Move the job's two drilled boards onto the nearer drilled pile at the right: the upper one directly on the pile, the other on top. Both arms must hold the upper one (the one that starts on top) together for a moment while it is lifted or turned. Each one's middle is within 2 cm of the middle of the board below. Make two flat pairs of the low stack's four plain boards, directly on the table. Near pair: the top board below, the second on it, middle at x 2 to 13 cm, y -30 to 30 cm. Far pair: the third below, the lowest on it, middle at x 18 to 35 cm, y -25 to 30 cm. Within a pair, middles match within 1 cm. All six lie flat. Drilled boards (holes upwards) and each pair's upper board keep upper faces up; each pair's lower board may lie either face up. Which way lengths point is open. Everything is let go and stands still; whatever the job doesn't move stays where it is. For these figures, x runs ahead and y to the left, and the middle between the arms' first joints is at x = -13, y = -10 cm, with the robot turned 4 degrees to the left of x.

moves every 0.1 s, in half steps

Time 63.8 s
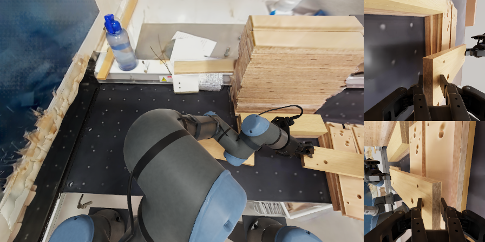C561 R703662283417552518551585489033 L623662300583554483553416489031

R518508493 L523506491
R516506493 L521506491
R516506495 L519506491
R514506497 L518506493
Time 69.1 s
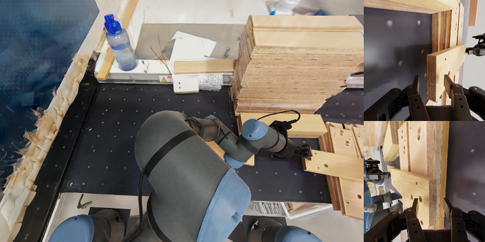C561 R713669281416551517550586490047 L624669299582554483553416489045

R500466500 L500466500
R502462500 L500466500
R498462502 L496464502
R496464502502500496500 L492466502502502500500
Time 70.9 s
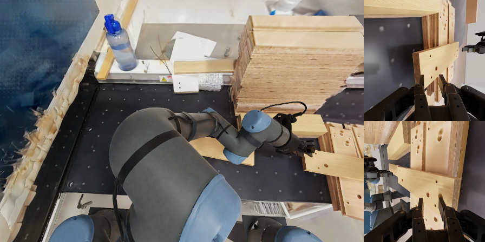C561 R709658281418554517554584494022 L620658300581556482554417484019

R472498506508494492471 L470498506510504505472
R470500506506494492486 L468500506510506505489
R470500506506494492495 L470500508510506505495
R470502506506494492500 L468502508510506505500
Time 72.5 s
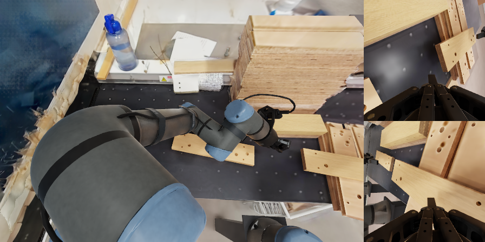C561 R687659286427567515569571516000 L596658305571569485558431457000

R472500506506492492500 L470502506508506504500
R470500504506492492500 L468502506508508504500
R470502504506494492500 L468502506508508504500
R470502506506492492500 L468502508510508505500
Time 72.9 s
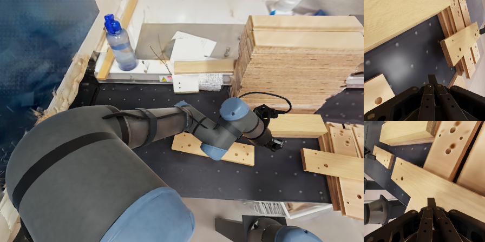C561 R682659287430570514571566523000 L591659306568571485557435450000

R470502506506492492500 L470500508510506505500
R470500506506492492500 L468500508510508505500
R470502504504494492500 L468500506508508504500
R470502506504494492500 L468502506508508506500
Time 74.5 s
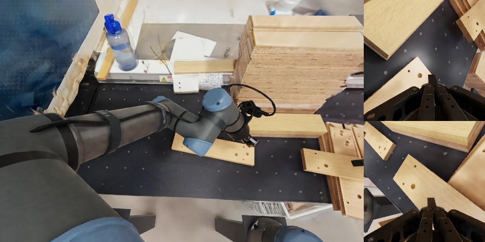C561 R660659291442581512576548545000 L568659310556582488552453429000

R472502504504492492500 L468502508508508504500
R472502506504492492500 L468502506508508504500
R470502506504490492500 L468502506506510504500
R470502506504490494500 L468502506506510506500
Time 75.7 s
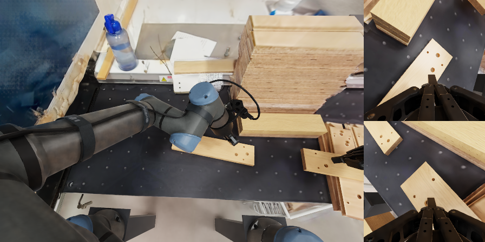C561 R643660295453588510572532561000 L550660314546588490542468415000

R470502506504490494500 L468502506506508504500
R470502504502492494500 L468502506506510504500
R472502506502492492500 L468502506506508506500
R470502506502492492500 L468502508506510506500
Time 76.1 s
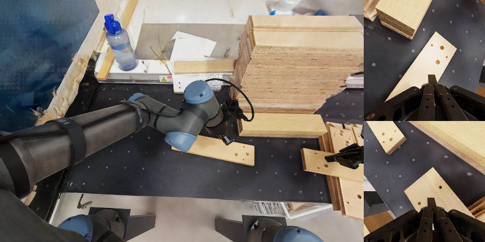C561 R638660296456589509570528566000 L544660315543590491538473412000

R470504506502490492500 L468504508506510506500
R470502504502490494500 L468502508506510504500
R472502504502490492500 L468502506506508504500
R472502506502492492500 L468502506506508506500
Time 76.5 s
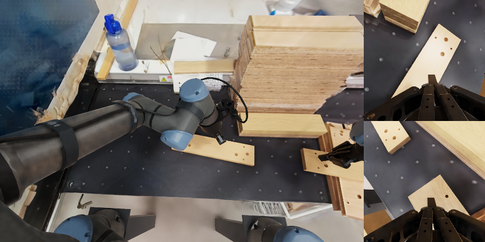C561 R632660297460591508567523571000 L538660317539592492533477409000

R472504506502492492500 L468502506506510506500
R470504506502492494500 L468502506506510506500
R470502504502490494500 L468502506506510504500
R470502506502490492500 L468504506504510506500
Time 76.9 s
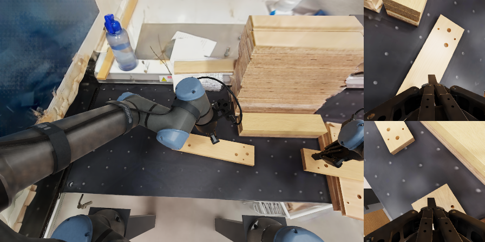C561 R627661298463593508564519575000 L532661318536593492528482406000

R472502506502490492500 L468504508504510506500
R470504506502492492500 L468502508504510506500
R470504504502490494500 L467500510506510504500
R470504504502490494500 L468504506506510504500
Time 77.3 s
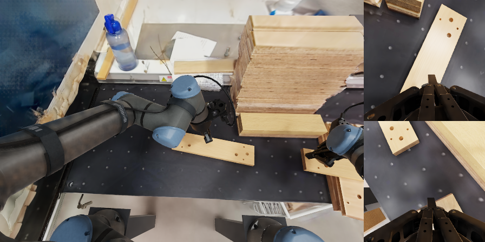C561 R621661299467594507560515579000 L526661319532594493523485404000

R472504506500490494500 L468506506506510506500
R472506506500492492500 L470506506504508506500
R472508506500492492500 L468506506504510506500
R470508504502490492500 L468506506504510504500
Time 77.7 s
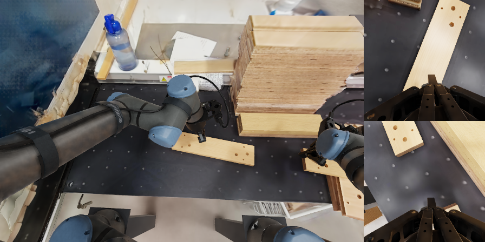C561 R616662300471596506556512582000 L520662320528596494517488402000

R472506504502490494500 L468506506506510506500
R472508504502490494500 L470508506504508506500
R472510506500492494500 L468510506504510506500
R470512506500490494500 L468510506504510504500
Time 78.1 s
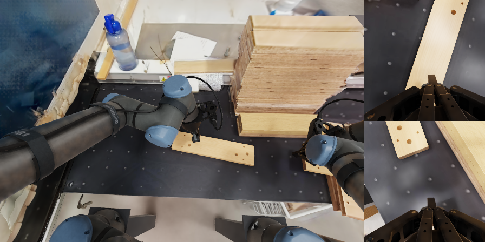C561 R611664301475597505551508586000 L515663321525597495511491401000

R472510506500490494500 L468510506504510504500
R474510505500490494500 L470510508504508506500
R472510504500492492500 L470512508504510506500
R472512504500492492500 L470512506504510506500
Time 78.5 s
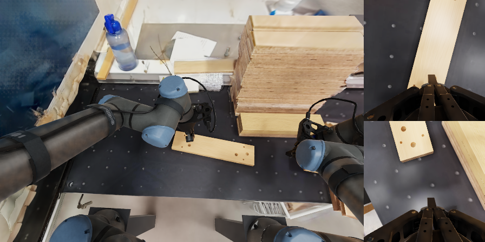C561 R605665302478598504545506589000 L509665323521598495506494400000

R472512506500492494500 L470512506504510506500
R474512507500490494500 L470510506504510506500
R472512506500490494500 L470512506504510506500
R472512504500490494500 L470512506502510504500
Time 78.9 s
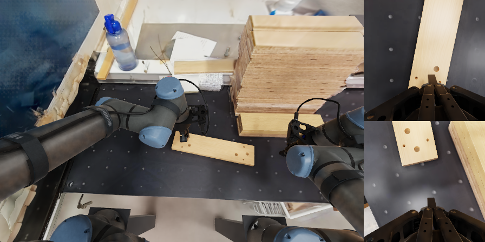C561 R600667303482598504540504592000 L504667324517598496499496400000

R472512504500492494500 L470512508502508504500
R474512505500492494500 L470512508502508506500
R472512506500490494500 L470512506504510506500
R474512507500490494500 L472512506504510506500
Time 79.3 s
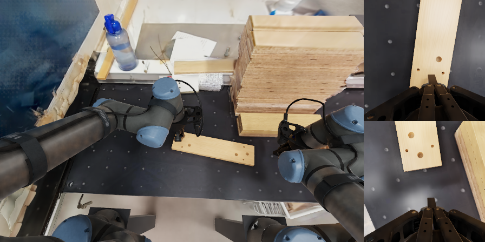C561 R595669304485599503535502594000 L498669325514599497494498400000

R474512505500492494500 L472512506502510504500
R484510503500496496500 L480508505502506504500
R484508503498496496500 L482508505502506504500
R486508503498494496500 L482508503502504504500
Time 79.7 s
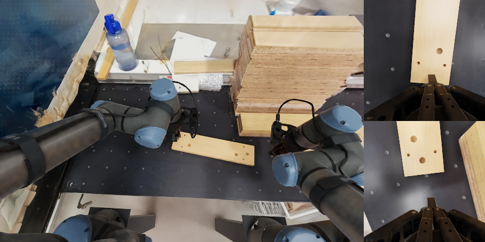C561 R592671305488599503531501595000 L494671326511599498489499401000

R482508503498494496500 L480508505502506504500
R484508501500494496500 L482508503500506502500
R484508501 L484506505502506502500
R486508501500496496500 L486506503500504502500
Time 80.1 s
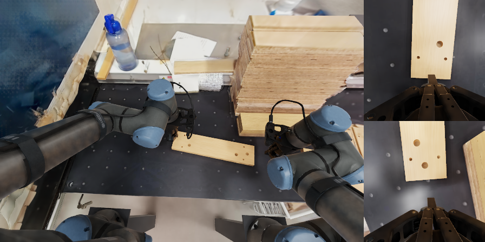C561 R589672306490600502528500596000 L491672326509600498486499401000

R490506503500496498500 L486506503502504504500
R492504502 L490506501
R494504502498496498500 L492506504
R492504502 L492506502500502502500
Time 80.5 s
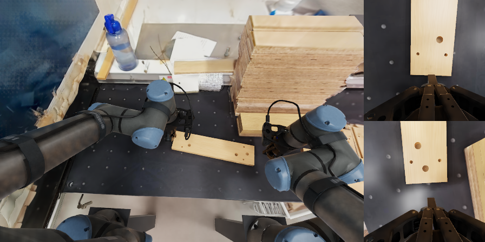C561 R587672306492600502525500597000 L489672327508600498484500401000

R492506502 L490504503
R492504502500498498500 L490504501500504502500
R494504502 L492504502
R494504500 L494504502
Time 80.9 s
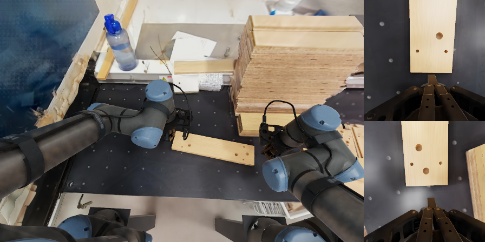C561 R586673306493600502524500597000 L488673327507600498482500402000

R496504500500498498500 L494504502500502502500
R494504500 L494504502
R496502502 L494504502
R496504502 L494504502500502500500
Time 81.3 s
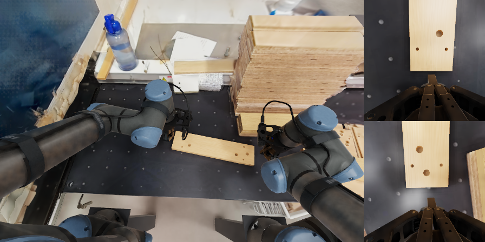C561 R585673306493600502523500597000 L487673327506600498481500402000

R496504502498498498500 L494504502
R496504500 L494504500502502502500
R496502500 L496504500
R496502500 L496504502
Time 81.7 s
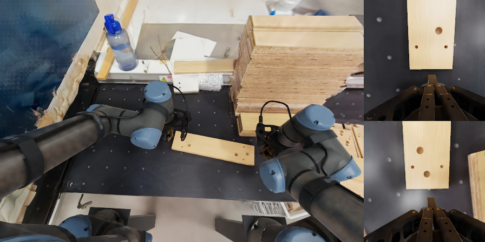C561 R584674307494600501522500598000 L486674327506600499480500402000

R494504502 L496502502500502500500
R494504502500498498500 L494502502
R496504500 L496502502
hold
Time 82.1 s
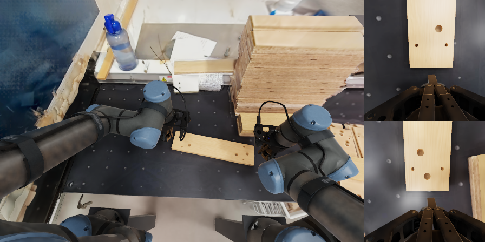C561 R583674307495600501521500598000 L485674328506600499480500402000

hold
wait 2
R500510498 L500510500500502502500
R500518496 L500516498
R500522494 L500520498
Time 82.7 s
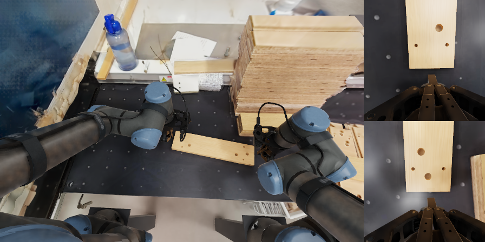C561 R583676306495600501521500598000 L485676328505600499479500402000

R500520496 L500520496
R500518496 L500518498
R500516498 L500518498
R500514498500502500500 L500514498
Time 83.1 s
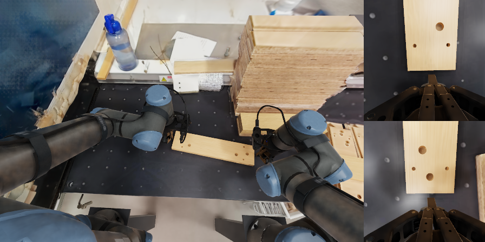C561 R583679306495600501521500598000 L485678328505600499479500402000

R500510498 L500510498
R500510498 L500508498
R500510500 L500510500
R500512500 L500512500
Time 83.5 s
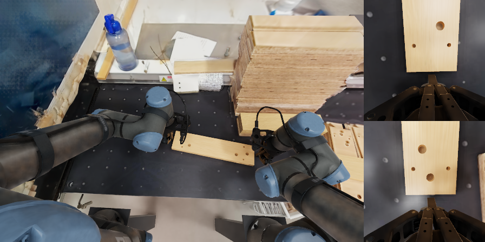C561 R583681306495600502522500598000 L485680327505600499479500402000

R500510500 L500512500
R500508500 L500510498
R500508500 L500510498
R500508500 L500508498
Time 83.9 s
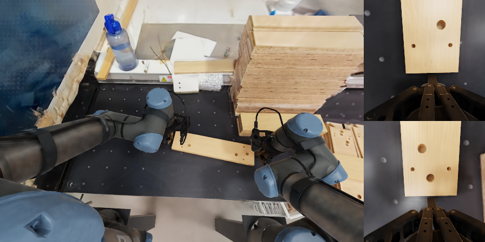C561 R583682306495600502522500598000 L485682327505600499479500402000

R500506500 L500506498
R500504500 L500504498
R500506500 L500506500
R500506500 L500506500
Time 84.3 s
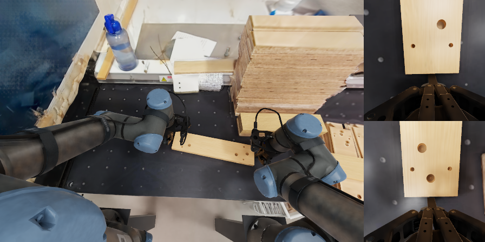C561 R583683306495600502522500598000 L485683327505600499479500402000

R500506500 L500506500
R498502500 L502504498
R496502500 L504502498
R494500502 L506502496
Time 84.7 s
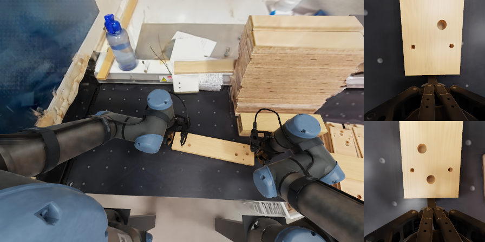C561 R582684306495600502522500598000 L485683327505600499479500402000

R496500502 L506500498
R496500502 L506500498
R494500502 L506500500
R494500502 L504500498
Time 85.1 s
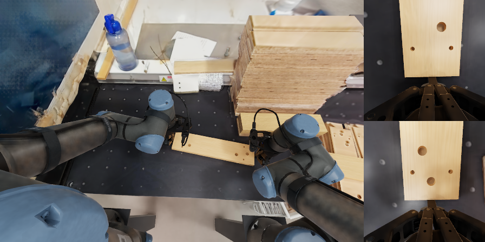C561 R582684306495600502522500598000 L486684327504600499479500402000

R496500502
L504500498
L504500498
R496500502 L504500498
R496500502 L504500498
R496500502 L504500498
R496498502 L504500498
R496498502 L504500498
R496498502 L504500498
R496498502 L504500498
R496498502 L504500498
R496498502 L504500498
R496498502 L504500498
R494498502 L506500498
R494498502 L508500498
R494488502 L508488498
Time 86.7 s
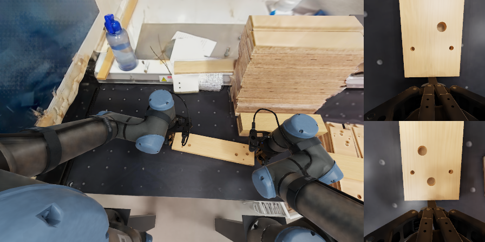C561 R582684306496600501522500598000 L486684327504600499479500402000

R494476502 L508478498
R494466504 L506468498
R492466506 L506468500
R492478506 L506478500
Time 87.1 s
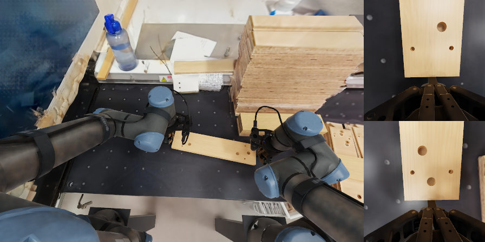C561 R582679305496600501522500598000 L486679327504600499479500402000

R492488506 L506488500
R494496504 L508496500
R494496504 L508498500
R494496504 L508498500
R494496504 L506498498
R494496504 L506498498
R494496504 L506498498
R494496504 L506500498
R494496504 L506500498
R494496504 L506500498
R494496504 L506500498
R494496504 L506500498
R504492502 L518494495
R514488501 L528490494
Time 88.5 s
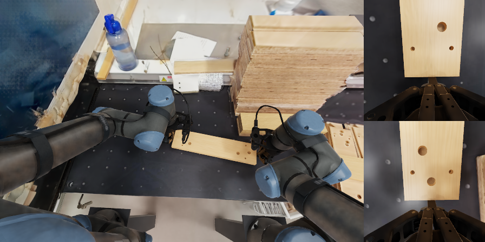C561 R582679305496600501522500598000 L486678327504600499479500402000

R524484499 L536486492
R522482499 L536486494
R524484497 L536484494
R522484497 L536484494
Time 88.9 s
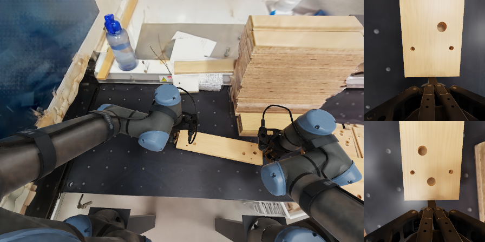C561 R588676304496600501522500598000 L492676326504600499479500402000

R524484499 L536484492
R524484499 L536486494
R524484499 L536486494
R524484497 L536486494
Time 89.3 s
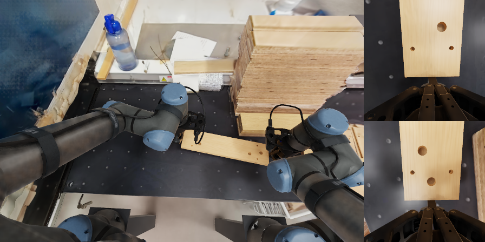C561 R593674303496600501522500598000 L498673325504600499479500402000

R524484497 L536486492
R522484499 L536486492
R522484499 L536486494
R524484499 L536486494
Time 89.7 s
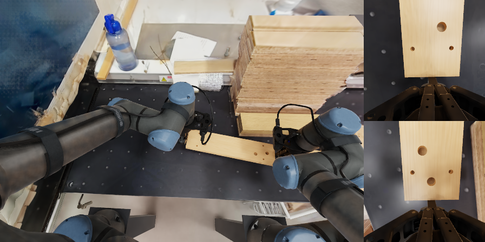C561 R598672302496600501522500598000 L502671324504600499479500402000

R524484497 L538486492
R524484497 L536486492
R522484497 L536486492
R524484499 L536486494
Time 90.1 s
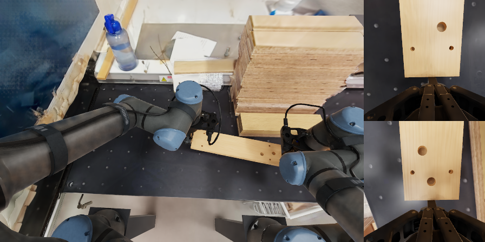C561 R604669301496600501522500598000 L508669323504600499479500402000

R524484497 L538486492
R524484499 L538486492
R524484497 L536486492
R524486499 L538486492
